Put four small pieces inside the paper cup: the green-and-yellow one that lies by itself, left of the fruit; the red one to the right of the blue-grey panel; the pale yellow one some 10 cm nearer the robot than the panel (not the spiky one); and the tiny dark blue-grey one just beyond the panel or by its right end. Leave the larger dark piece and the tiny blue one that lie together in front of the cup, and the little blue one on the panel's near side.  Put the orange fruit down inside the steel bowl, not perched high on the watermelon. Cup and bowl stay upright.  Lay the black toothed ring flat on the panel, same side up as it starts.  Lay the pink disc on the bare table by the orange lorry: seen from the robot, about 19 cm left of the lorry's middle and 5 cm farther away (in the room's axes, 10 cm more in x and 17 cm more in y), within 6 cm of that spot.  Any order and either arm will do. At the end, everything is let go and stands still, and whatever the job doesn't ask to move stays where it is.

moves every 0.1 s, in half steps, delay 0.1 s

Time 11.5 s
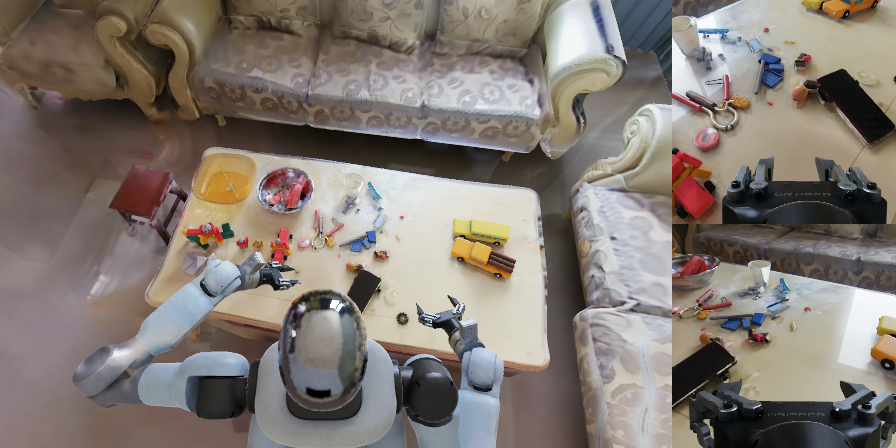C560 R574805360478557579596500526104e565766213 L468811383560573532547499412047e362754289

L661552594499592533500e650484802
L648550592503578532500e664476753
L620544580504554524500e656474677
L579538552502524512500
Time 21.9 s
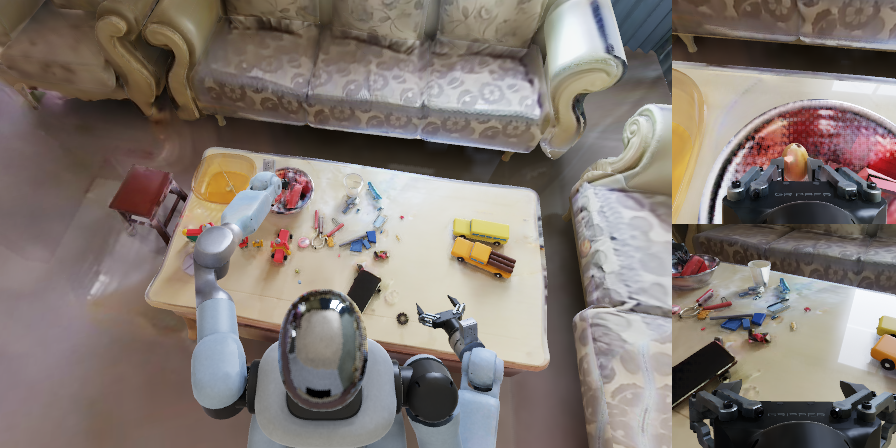C560 R574805360478557579596500526104e565766213 L443833491503581559600500495026e418740363

L494502503502500500511
hold
L498502498
hold
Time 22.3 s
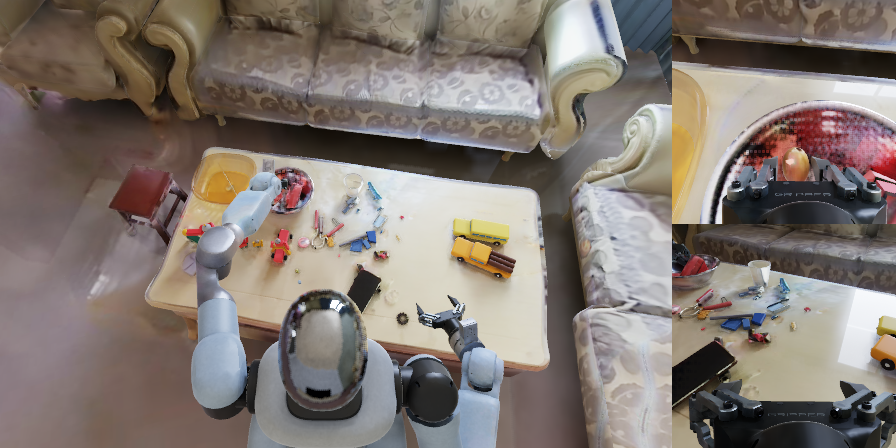C560 R574805360478557579596500526104e565766213 L442833491503580560600500495038e419740364

hold
hold
hold
hold
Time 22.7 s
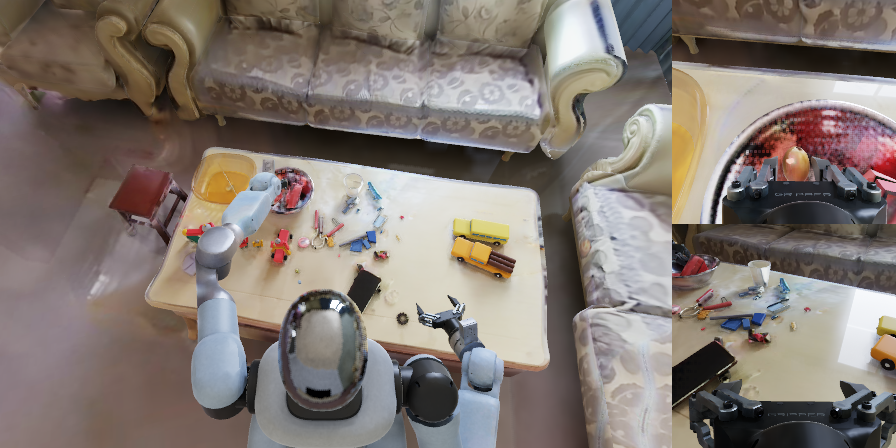C560 R574805360478557579596500526104e565766213 L442833491503580560600501495038e418740363

hold
R496500525 L499472482
R490498552498498498500 L497442466
R483506586493496497493e624526577 L505408457
R481516606489496496493e726454607 L516398447
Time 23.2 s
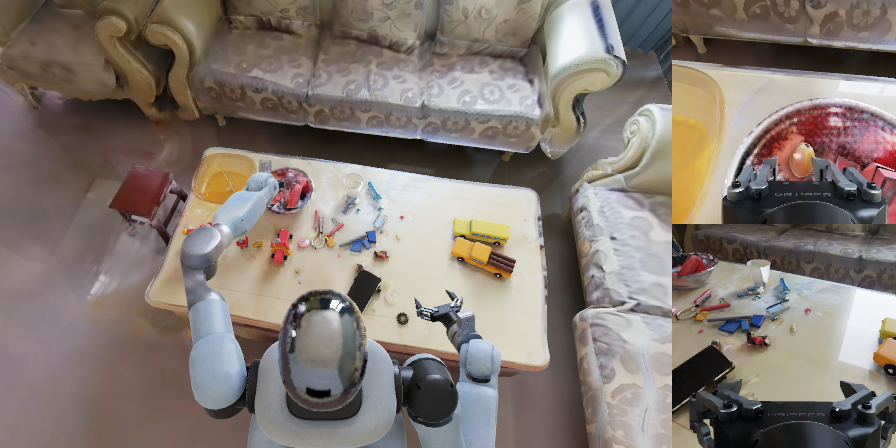C560 R573805367479559578596500526103e574768221 L439827486501580559600502497038e407736360

R475536611483492495461 L506402422504504497500
R477552609478490491464e709414693 L489410405506504499500
R484556612480490489460e647428707 L474422389508506499500
R486556614480492489460 L475426384512508498500
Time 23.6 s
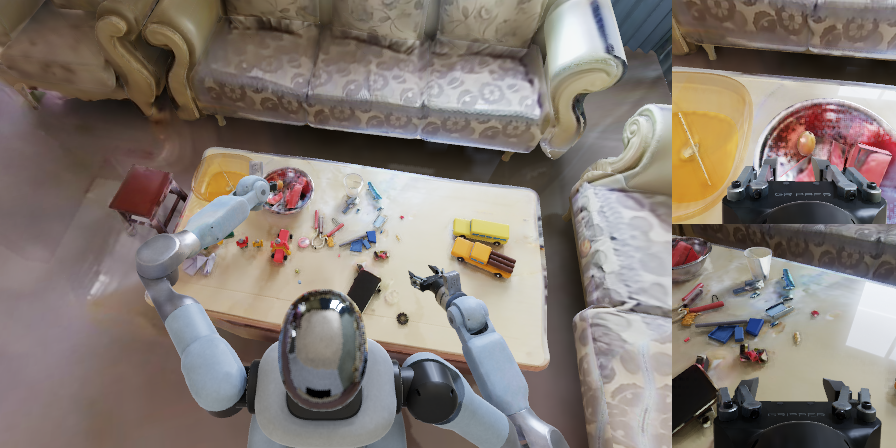C560 R568812390477568570595501531066e615757251 L434809470501579562600502496038e386728349

R488554617480494491464 L466434378514506498500
R489550619482494491478e522468687 L466440378514506498500
R494548616486494490491e505464669 L462446375514506498500
R496546614489496492500e488470654 L458452375514506498500
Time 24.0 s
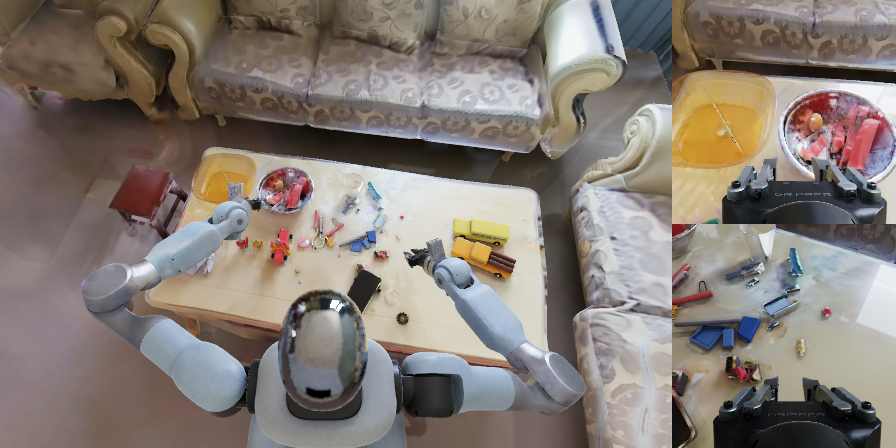C560 R563821408476577560593501536026e625751284 L426797449503573568600501494038e367723330

R499534595493498493500e482484616 L453462372514506498500
R500518573 L453468372514506498500
R501510534 L453480374510504498500
R502506510 L454488380506502499500
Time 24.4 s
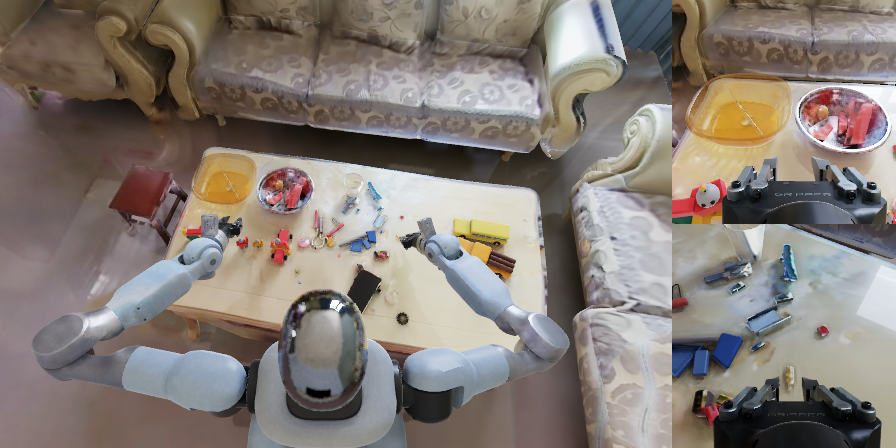C560 R561829426478581555593499538025e622747308 L413788422506564576600501491038e354718296

Re508470513 L464496404
Re509462517 L472500426502502500500
R506498501 L488500461
L496504486e502486488
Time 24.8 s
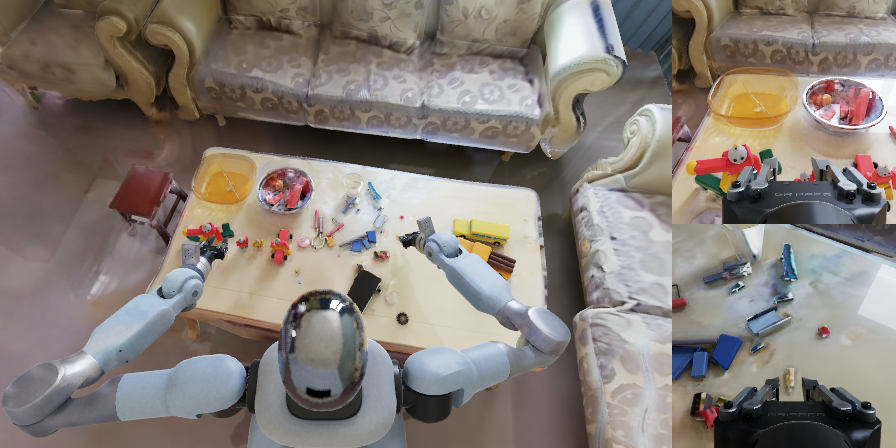C560 R561830427478581555593500538025e623744310 L405786404507562578600502490038e353715273

R501496504 L504500499e501490504
R501496504 L504500499
R500496502
L502498502
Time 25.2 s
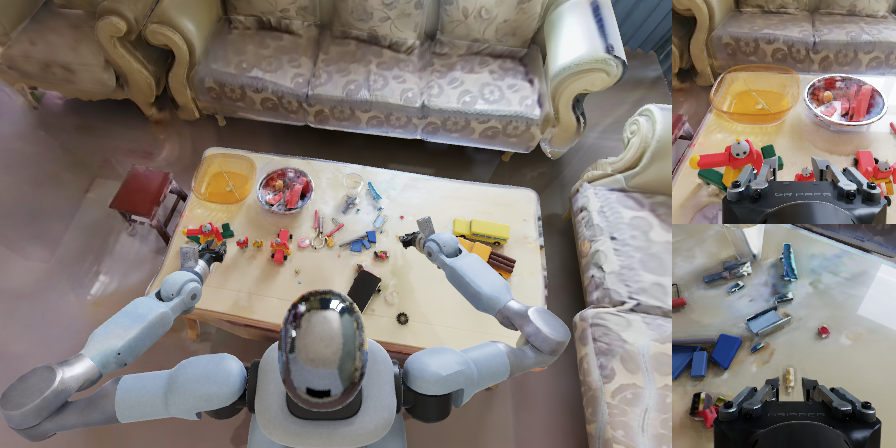C560 R561830427478581555593499538025e623744310 L405787403506562578600502490038e354713271

hold
hold
hold
hold
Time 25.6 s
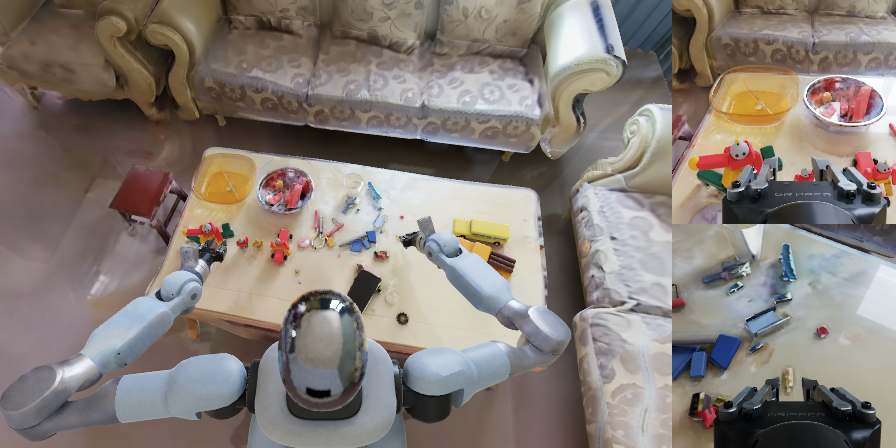C560 R562829427478581555593499538025e623744311 L405787403507562578600502490038e354713271

R496520511500498500500
R491542520500496500500
R489552520
R495548519498498500500e485504531
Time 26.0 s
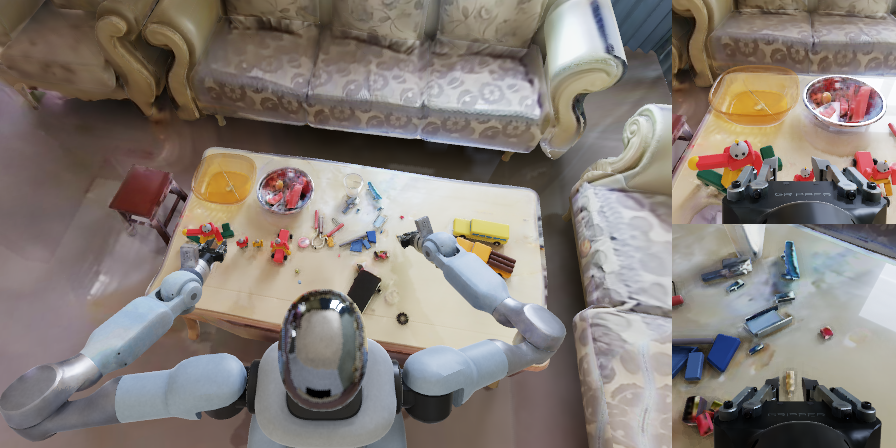C560 R560834430477581555592499539025e621746313 L405787403507562578599502490038e354713271

R496536513498498500495e490494528
R500522510500500498495
R497510507500500500487
R496506503500500500489
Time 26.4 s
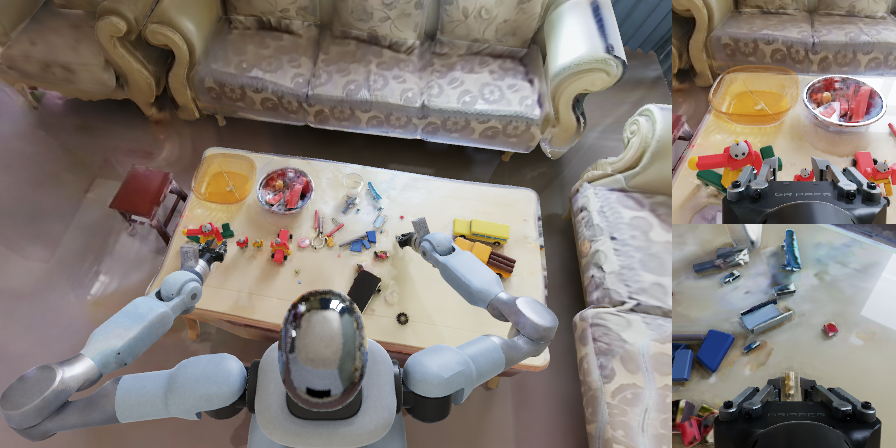C560 R559840432477581554592499540019e619746317 L405787403507562578599502490038e354713271

R500502500500500500489e502482510
R498502500500500500494e502478514
hold
hold
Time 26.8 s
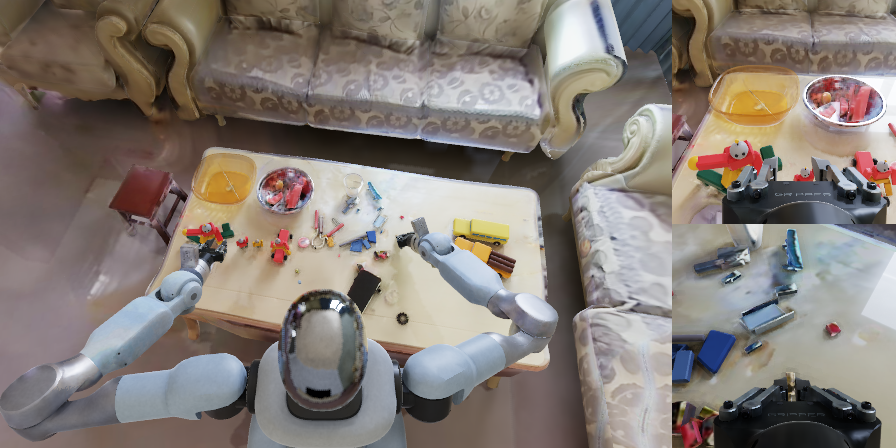C560 R559840432477581554592500540009e619744319 L405787403507562578599502490038e354713271

hold
hold
hold
hold
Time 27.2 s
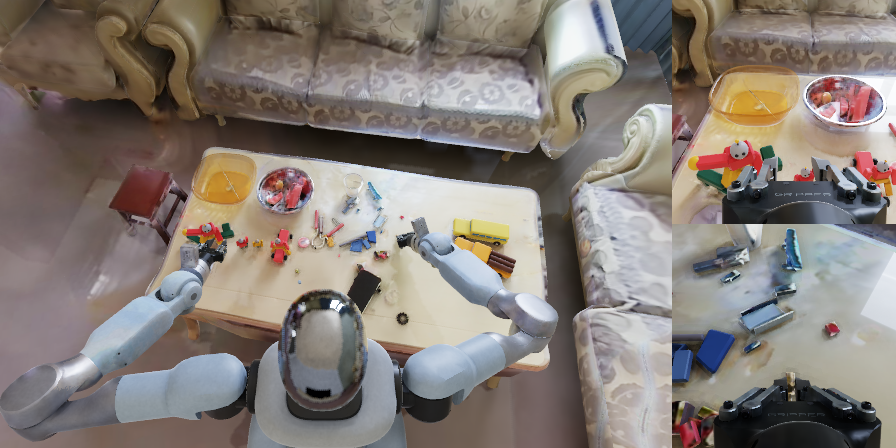C560 R559841432477581554592499540009e619744319 L405787403507562578599502490038e354713271

hold
hold
R500478500500500500492
R500456502500500500492
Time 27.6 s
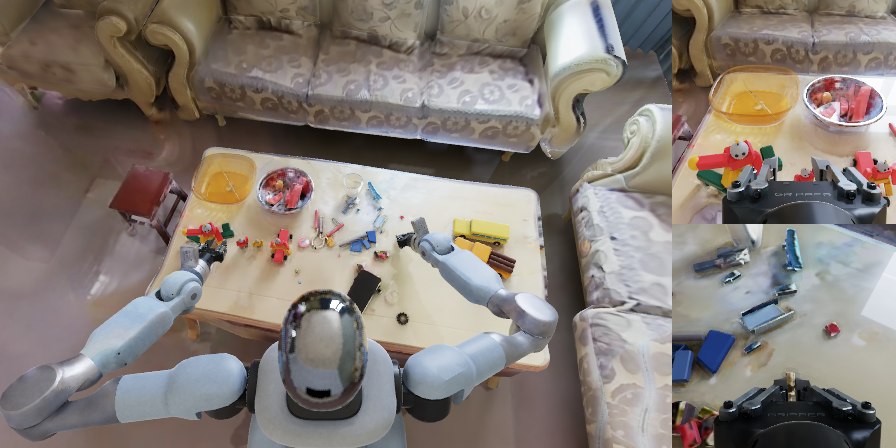C560 R559841432477581554592499540009e619744319 L405787403507562578599502490038e354713271

R480430528502504500492
R459420547502508500492
R427420573502514502492e462496569
R419428588502520502492e442500590
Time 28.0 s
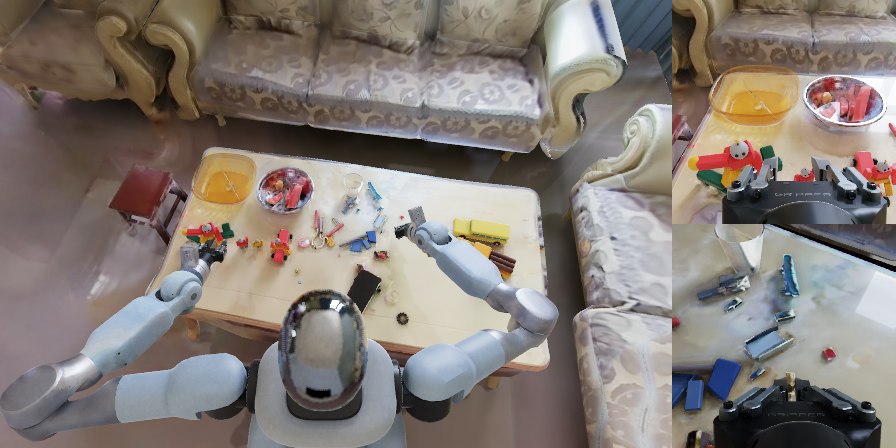C560 R555828438481582555594499534009e616743324 L405787403507562578599502490038e354713271

R413440599502522500492
R417450602502526500492
R416460605502528500492
R418468606502528500492
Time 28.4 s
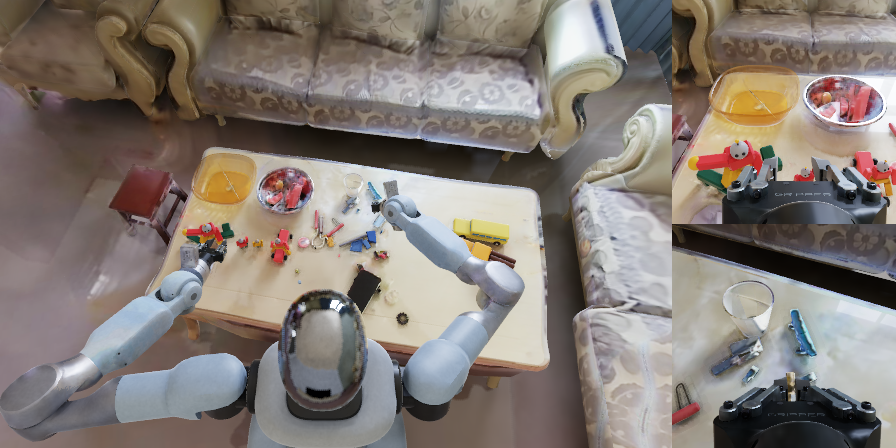C560 R539818454489581557598499520009e603745341 L405787403507562578599502490038e354713271

R427482603500524502492e376482587
R437494597500520502492e376470575
R464504581502514498492
R471512559500508498492
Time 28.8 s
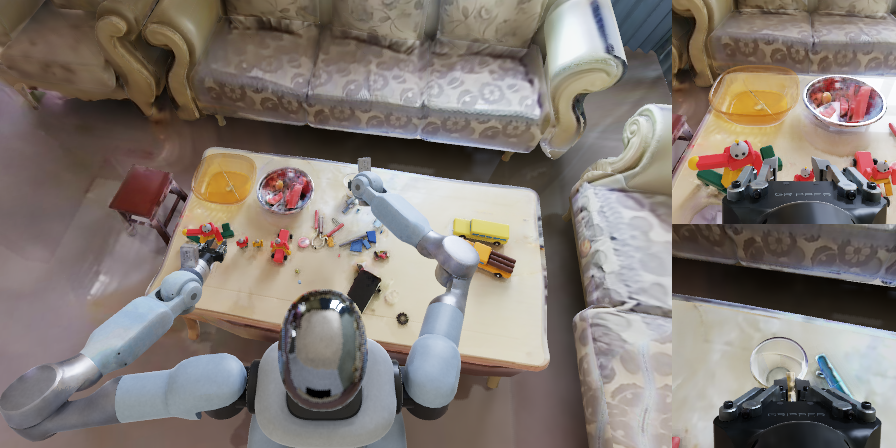C560 R520815476498581559600500504009e576743359 L405787403507562578599502490038e354713271

R497510531500506498492
R506500511e491488508
R507498503e503488504
R503496504
